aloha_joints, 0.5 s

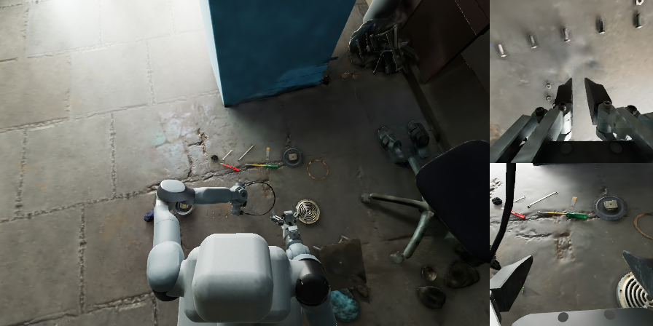R joints -115 72 28 122 11 -13 3, 296 -216 228, 80 11 -59, 14 -99 2, 101. L joints 5 -75 86 -76 43 -16 51, 336 17 32, 0 0 -100, 18 98 0, 15. Camera 77 -24 1554, 33 0 -94, 0 -100 0
[0.091, -1.309, 1.499, -1.323, 0.757, -0.287, 0.898, 0.14, -2.004, 1.261, 0.483, 2.136, 0.198, -0.231, 0.060, 1.00]

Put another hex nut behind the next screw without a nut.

[0.092, -1.401, 1.475, -1.181, 0.732, -0.344, 0.884, 0.14, -2.004, 1.261, 0.483, 2.136, 0.198, -0.231, 0.060, 1.00]
